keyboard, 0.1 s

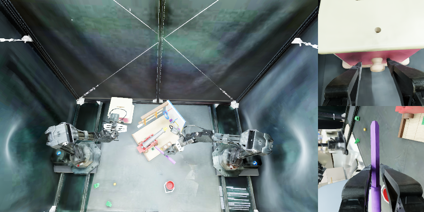R 65 1085 218, -83 46 -33, 33 86 39, 13. L -255 1188 461, 5 64 76, 100 1 -7, 40. Camera 1248, 2 90 44, 100 -2 0

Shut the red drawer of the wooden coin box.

R> x13 L> w1
